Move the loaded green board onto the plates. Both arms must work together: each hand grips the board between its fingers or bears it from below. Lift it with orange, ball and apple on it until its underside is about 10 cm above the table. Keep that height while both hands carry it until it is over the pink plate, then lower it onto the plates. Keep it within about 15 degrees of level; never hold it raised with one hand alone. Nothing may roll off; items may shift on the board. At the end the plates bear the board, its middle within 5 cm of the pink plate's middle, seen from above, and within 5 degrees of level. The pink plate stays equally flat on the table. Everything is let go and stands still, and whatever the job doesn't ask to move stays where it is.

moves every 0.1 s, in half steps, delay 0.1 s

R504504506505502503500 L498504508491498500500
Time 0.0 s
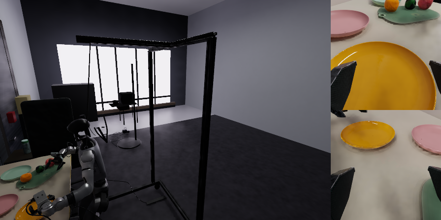C515 R289687510502526404400498498082e326680581 L316693446423522560561495579082e381679454

R509510513511502505500 L495506515483498498500
R515516528521504512500 L493510528468496498491
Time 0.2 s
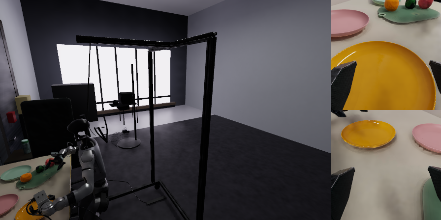C515 R290688512501530405400498498082e327679582 L316694448423526558560499580080e383679455

R516518535525506517500 L491512536459496498491
R520520541528506520500 L496512540453496499488
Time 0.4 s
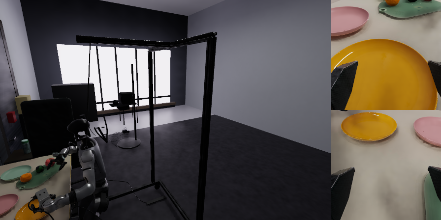C515 R292690515499536407400495499082e329678584 L316695450422532554559506581074e385679456

R518518540529508523500 L498508541450496502493e541490511
R517518542530508526500 L503508539449496504489e545488513
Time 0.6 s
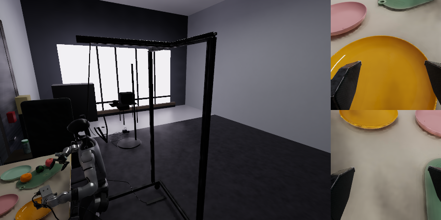C515 R294693519495544410401490501082e333675587 L316696454422539548558517580068e389679457

R517518542530508526500 L507506539449496504492
R516520544529508527500 L513504537450498507488
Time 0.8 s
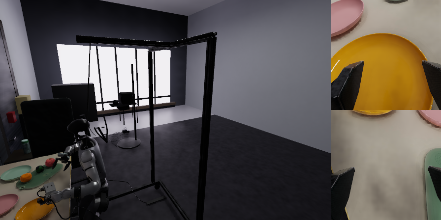C515 R296695523490552415401483502082e337673590 L316696457421545541557529577062e393678459

R515520543528508529500 L519502534449498508492
R513520546529506532500 L524502532448500510487
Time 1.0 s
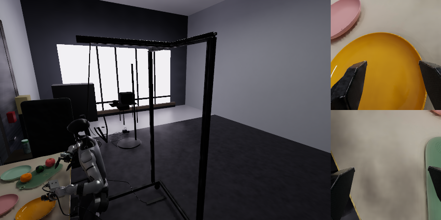C515 R298698528482560422403474503082e342670592 L319697461420550532555543571053e398676461

R511520546528506534500 L528500534449502513491
R509520549527508536500 L534498535452504516489
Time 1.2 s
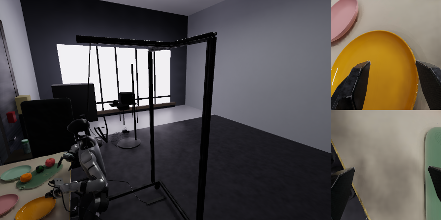C515 R299700533474564428406466503082e348667593 L322697464418552525554555564046e402675464

R509520549526508537500 L536496535452508521493
R508522553525506539500 L541496535453510524495
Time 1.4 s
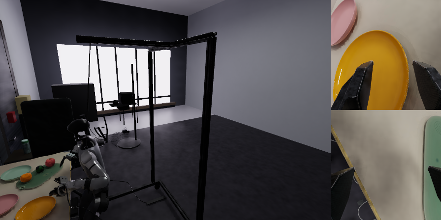C515 R300702536468566433409459503082e352665593 L325697466416551520552563558041e406673468

R506522552524504541500 L544498537455514525500
R503526553523504540500 L545500540459518529500
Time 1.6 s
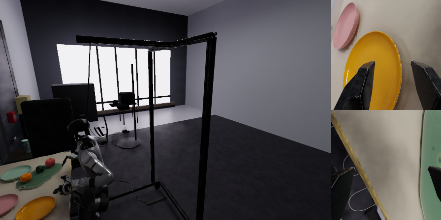C515 R300704542458567439415448502082e358663593 L329698468414548515549573547040e411670472

R503528553523504540500 L547502541461522530500
R499530553518502540500 L547508541467526531500
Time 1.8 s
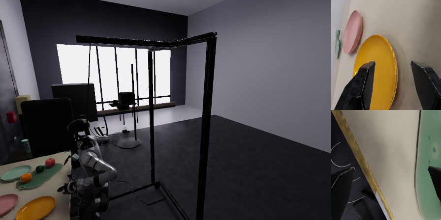C515 R299706547448565444422437500082e363661592 L333697471410541515544583535040e414667477

R499530553516502539500 L548512543470528530500
R495532551515500538500 L543516543474530530500
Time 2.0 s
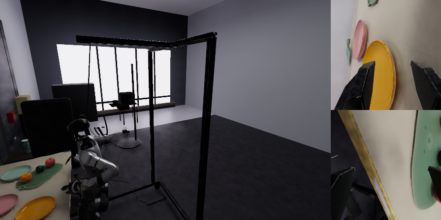C515 R298707551439560448431428497082e366661590 L336698474408534518537590523040e416665480

R495532551513500537500 L541522543480532528500
R491532551509500536500 L535528542485534526500
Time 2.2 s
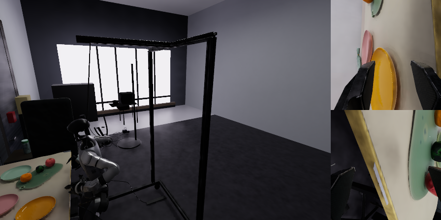C515 R296710556432554451441420495082e367662589 L339699477407526524530595513040e416665480

R489530550507500535500 L530532544489536526500
R485530548504498533500 L524536547492536525500
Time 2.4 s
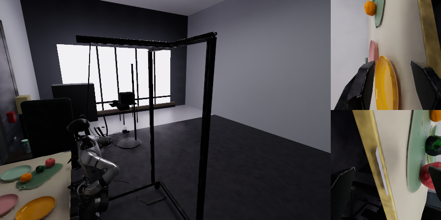C515 R294711560425546452451413493082e366664589 L341701479407519533522597505040e415667480

R487528545503498530500 L520536545496534522500
R493522532502498519500 L516530535498524513500
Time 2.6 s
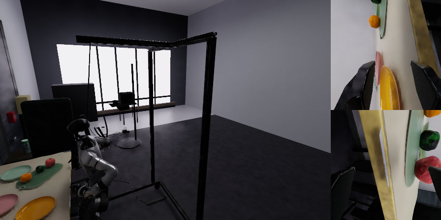C515 R291714564420536452462408492082e363668588 L341704483411511543512599500040e412671478

R497518530502498514500 L512526530502522510500
R495516524503498512500 L506524528502520510500
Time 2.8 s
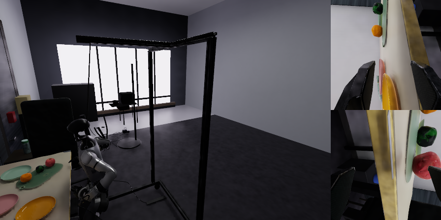C515 R291714566419534451466406492082e362669588 L342705484412508547509600499040e411673477

R495516524501500512500 L505524527502520510500
R497514521502500510500 L508522524502516505500
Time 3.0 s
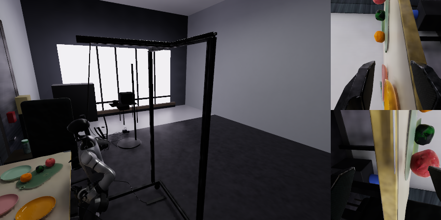C515 R289715567418530451471405491082e360670588 L341707486415505553505600498040e409675476

R498512517501500507500 L507518521501512503500
R498512517501498507500 L506516519501512503500
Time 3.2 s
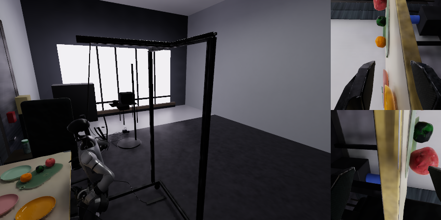C515 R288716569417527451474404491082e359671588 L341708487417503556503600498040e408676475

R498512517499498506500 L504516520502512505500e485504477
R498512517501498507500 L504516520502514505500e483504472
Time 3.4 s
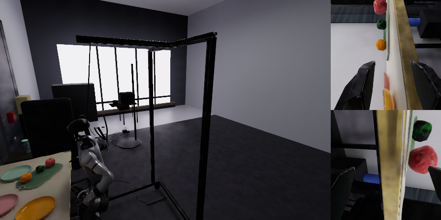C515 R287716569417524450477403491082e357672588 L340709488419501559500600497040e406677473

R502510514 L505514518503510504500
R504508511 L505508513506504501500
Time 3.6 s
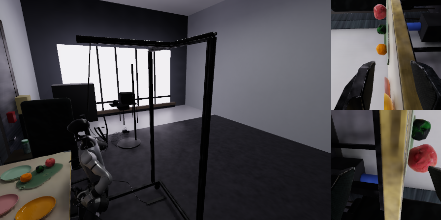C515 R287717570416522450479403491082e356673588 L340710489421500562498600497040e405677471

R505506507 L506506510
R505504504 L507504508
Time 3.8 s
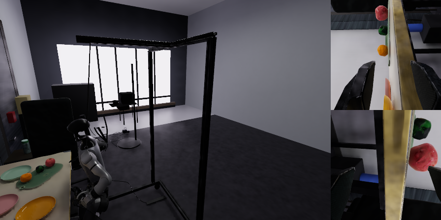C515 R287717571416522450480403491082e355673588 L340710489422500562498600498040e404678471

R505502503 L505502507
R505502503 L505502507
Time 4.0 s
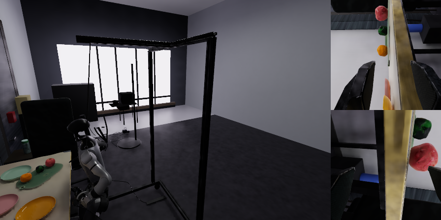C515 R287717571416522450480403491082e355673588 L340710489422499562498600498040e404678471

R505502503 L505502507
R505502503 L505502507
R504502502 L505502504
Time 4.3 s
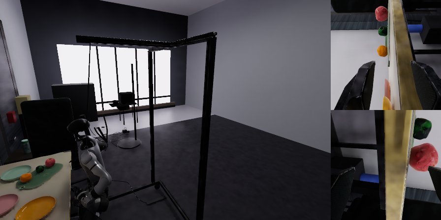C515 R287717571417523450479403491082e355673588 L340710490422499562498600499040e404678471

L503502504
hold
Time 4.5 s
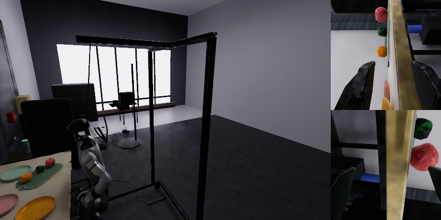C515 R287717571417523450479403491082e355673588 L341711490422499563498600499040e404678471

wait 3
R487500496
R472502489
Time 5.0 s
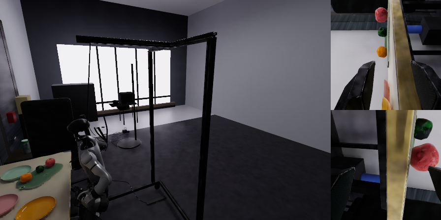C515 R287717571417523450479403491082e355673588 L341711490422499563498600499040e404678471

R446504478500504500500
R431506473
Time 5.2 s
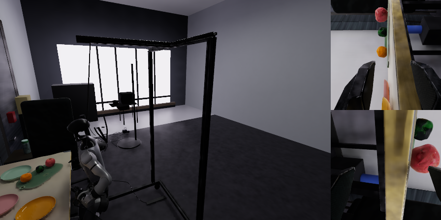C515 R281718568416523450479403491082e352675588 L341711490422499563498600499040e404678471

R449506482
R461512485501504498500
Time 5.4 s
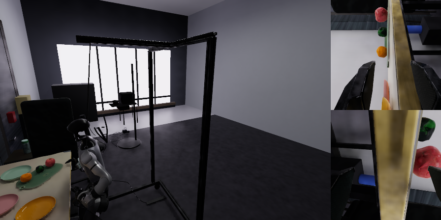C515 R277718566416522450479403491082e350677587 L341711490422499562499600499040e404678471

R458518486
R464524487
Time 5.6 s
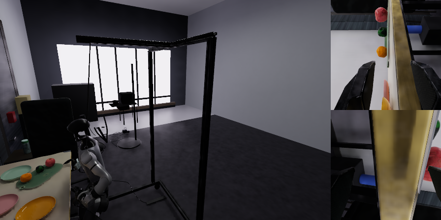C515 R274719565416523451479403491082e348678586 L341711490422499562499600499040e404678471

R485534495
R500532500
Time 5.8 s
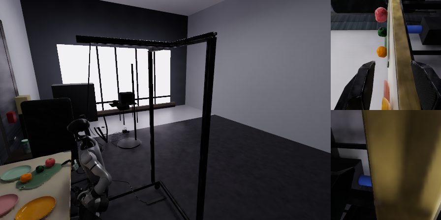C515 R273721565415523452478403492082e345680585 L341711490422499562499600499040e404678471

R498520495
R507514504
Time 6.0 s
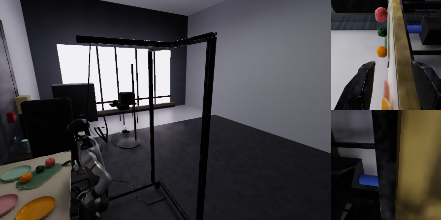C515 R272722565415521452480402493082e344680585 L341711490422499562499600499040e404678471

R517514515
R528512529
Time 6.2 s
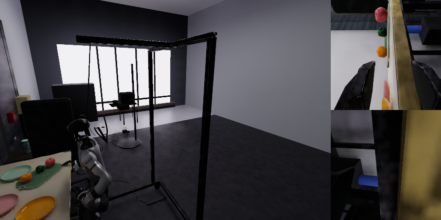C515 R273722567415520452481402493082e344680585 L341711490422499562499600499040e404678471

R538512541
R546512547
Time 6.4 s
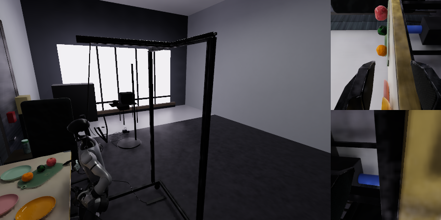C515 R275722569415520452481402493082e345679586 L341711490422499562499600499040e404678471

R550512549
R551512551
